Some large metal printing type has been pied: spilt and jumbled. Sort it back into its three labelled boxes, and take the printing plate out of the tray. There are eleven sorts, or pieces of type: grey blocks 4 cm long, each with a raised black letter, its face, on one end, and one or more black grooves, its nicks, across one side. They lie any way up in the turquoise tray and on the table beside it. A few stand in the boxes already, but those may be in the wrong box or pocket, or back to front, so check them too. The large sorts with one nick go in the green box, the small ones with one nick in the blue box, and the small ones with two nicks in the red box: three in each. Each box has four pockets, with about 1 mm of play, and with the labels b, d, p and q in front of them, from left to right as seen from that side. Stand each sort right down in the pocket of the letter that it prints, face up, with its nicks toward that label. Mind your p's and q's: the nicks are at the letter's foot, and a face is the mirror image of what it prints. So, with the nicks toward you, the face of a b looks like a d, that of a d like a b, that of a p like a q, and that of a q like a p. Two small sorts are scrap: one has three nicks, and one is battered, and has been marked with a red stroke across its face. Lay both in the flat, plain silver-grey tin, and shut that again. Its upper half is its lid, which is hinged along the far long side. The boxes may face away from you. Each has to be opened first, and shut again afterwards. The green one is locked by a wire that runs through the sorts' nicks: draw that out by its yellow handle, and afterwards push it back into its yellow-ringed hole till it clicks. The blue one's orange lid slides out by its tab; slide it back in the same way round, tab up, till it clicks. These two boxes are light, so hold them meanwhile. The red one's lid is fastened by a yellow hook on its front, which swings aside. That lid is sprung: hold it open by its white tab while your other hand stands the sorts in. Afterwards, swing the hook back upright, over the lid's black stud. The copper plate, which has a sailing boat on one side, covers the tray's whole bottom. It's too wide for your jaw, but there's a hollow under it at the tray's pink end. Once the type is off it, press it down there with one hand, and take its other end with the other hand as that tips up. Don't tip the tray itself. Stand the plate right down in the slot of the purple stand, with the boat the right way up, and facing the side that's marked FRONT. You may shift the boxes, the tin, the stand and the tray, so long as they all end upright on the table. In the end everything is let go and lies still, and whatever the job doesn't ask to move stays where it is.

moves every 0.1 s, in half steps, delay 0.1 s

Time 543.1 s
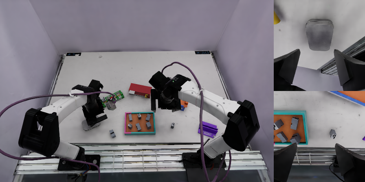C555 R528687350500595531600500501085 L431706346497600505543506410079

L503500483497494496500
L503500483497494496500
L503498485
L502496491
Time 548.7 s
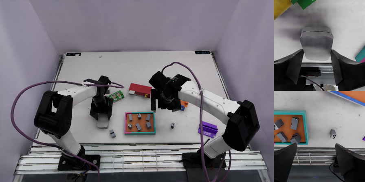C555 R528687350500595531600500501085 L446713350501600498600499502063

L518464507510490445500
L519464504514498444500
L516466507515504442500
L513466506517506442500
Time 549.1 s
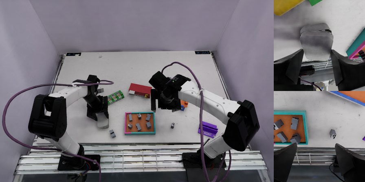C555 R528687350500595531600500501085 L446711350522598499597478513063

L514470508517506442500
L513472506517508442500
L514468508521508441500
L512466508523508442500
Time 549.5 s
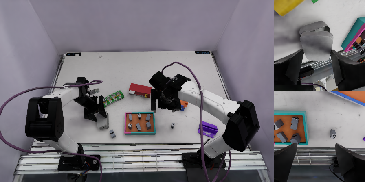C555 R528687350500595531600500501085 L444710350543590502589457514063

L511470506521508441500
L511472504521508441500
L511478502519508441500
L510480498517506440500
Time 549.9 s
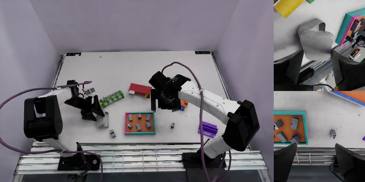C555 R528687350500595531600500501085 L443708350562578507577437511063

L508478500517506440500
L506474501519506439500
L506474499515504440500
L502478500516502444500
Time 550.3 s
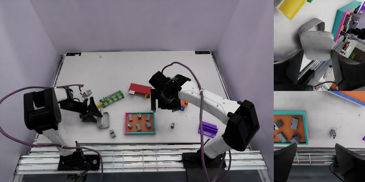C555 R528687350500595531600500501085 L442709349579560508560420509063

L499486504513500453500
L495492507511498461500
L495494507510498476500
L496494509510500488500
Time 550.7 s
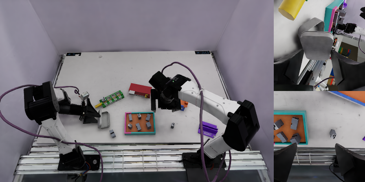C555 R528687350500595531600500501085 L442709349591540510539409509063

L497494507511502496500
L498494509510502498500
L498492509508500498500
L498492509506500499500
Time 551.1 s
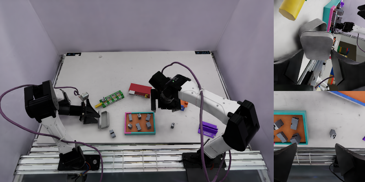C555 R528687350500595531600500501085 L441709349592537511537407507063

L498492509
L498492509
L499492506
L500494502
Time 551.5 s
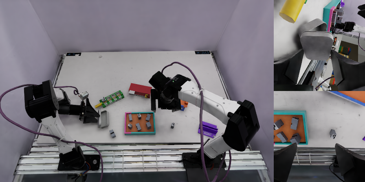C555 R528687350500595531600500501085 L441709350592538511537407505063

L502494500
L502494500
L502494500
L502494500
L502494500
L502496500
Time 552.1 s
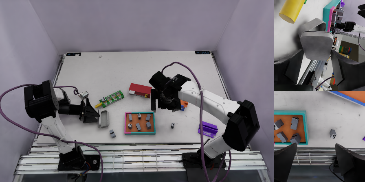C555 R528687350500595531600500501085 L441709350592537511537407504063

L500496502
L500496502
hold
hold
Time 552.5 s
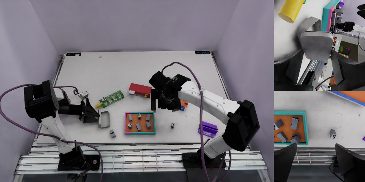C555 R528687350500595531600500501085 L441708350592537511537407505063

hold
hold
hold
R505484503 L500500500500500500514
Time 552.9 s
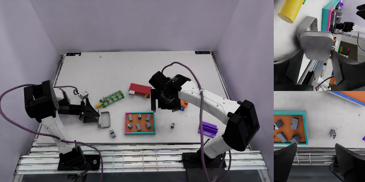C555 R528687350500595531600500501085 L441708350592537511536407505063

R508470509 L500500500500500500513
R531476522500504502483 L500500500500500500511
R552488535498506502483
R594514555494518501462 L499500496
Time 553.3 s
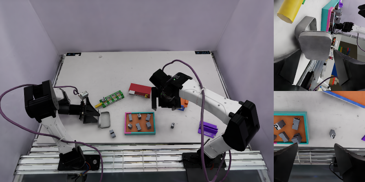C555 R529685352499595531600501500075 L441708350592536511536407505076

R617528569494524501473 L501498494
R633538576494530501469 L494494491498502500500
R635542577496530501486 L490488490
R618546573498526502491 L482482491
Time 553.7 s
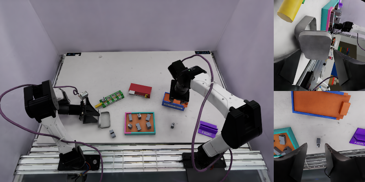C555 R549687363505596528598501481035 L441708350593536512535407506076

R601548566498522502500 L475480495
R561550539496510503500 L473480497503504504500
R528550519 L476482492501506504500
R505536505 L487468484501508504500
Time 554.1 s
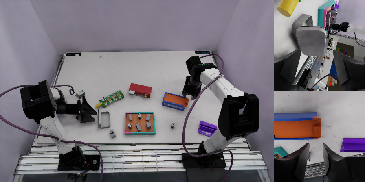C555 R565694372509596525594500466031 L438704350593534514533406508076

R496522499498494502500 L494452481501510506500
R496512501 L501426485506512511500
R496510501 L505406493511512516500
R496510501 L519400513525518526500
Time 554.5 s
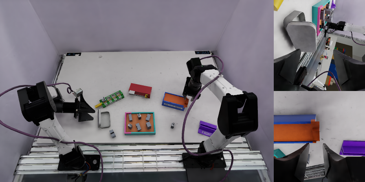C555 R566696372509596525594500467031 L437696350593534514533406506076

R496508501 L534404526535524532500
R498508498 L581432537546540536505
R499506496 L615458547554550536505
R499506496 L643490556559558531507
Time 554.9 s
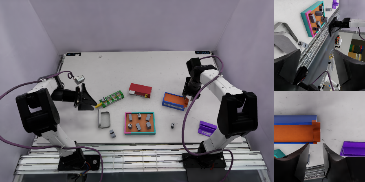C555 R565697373508596525595501468031 L444681354590542510543412481078

L652510570566558526500
L651516583575554518500
L652518589581552509500
L653528592582550502500
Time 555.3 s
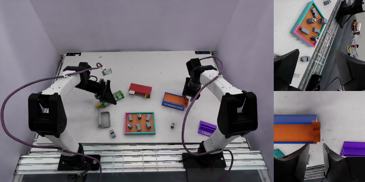C555 R565697373508597525595501468031 L470678358587549493536426443083

L655536596581550496500
L657544596580550492500
L659548595581552488500
L658554591582554484500
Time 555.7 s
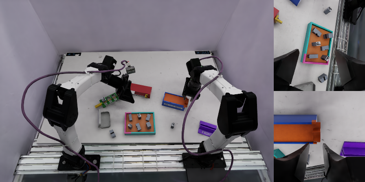C555 R565697373508597525595501468031 L493682366585549483514446417083

L659556585582554482500
L662554589581550478500
L666552590581548476500
L643560576567536479500
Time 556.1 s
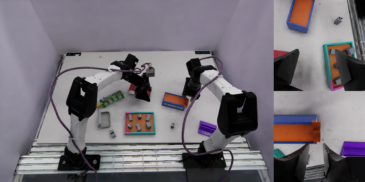C555 R565697373508597525595501468031 L517690375584547474485473405083

L617572559554528483500
L573572531535514491500
L547564521524506495500
L531540521520502496500
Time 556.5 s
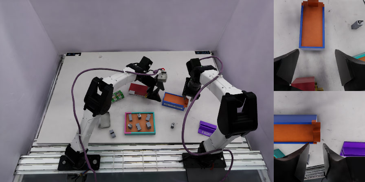C555 R565697373508597525595501468031 L532699380583546469470491405083

L522526520520500498500
L518526517516500499500
L515528515515500501500
L515528513513500502500
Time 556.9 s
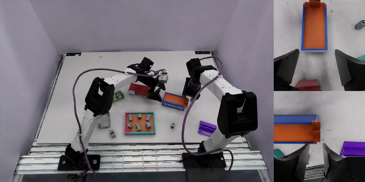C555 R565697373508597525595501468031 L533700381584545470469494405083

L515528513513500502500
L514526511510500500500
L512514510510500500500
L508500509508498498500
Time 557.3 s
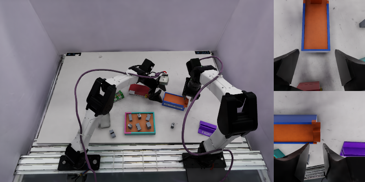C555 R565697373508597525595501468031 L535704382583547471469497405083

L502494508
L499494504
L498496498
L495496497
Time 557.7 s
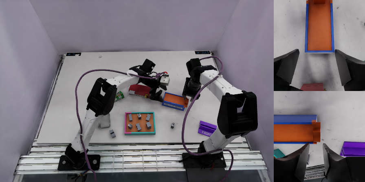C555 R565697373508597525595501468031 L536704383584548474469501405083

L495496495
L495494497
L498492498
L498488500
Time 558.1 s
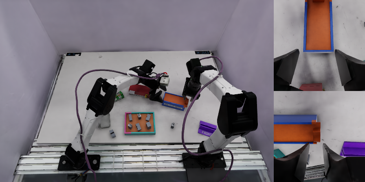C555 R565697373508597525595501468031 L536705383584548473469500405083

L500488498
L500488498
L500490498
L500490498
L500490500
L500490498
L500488500
L502490500
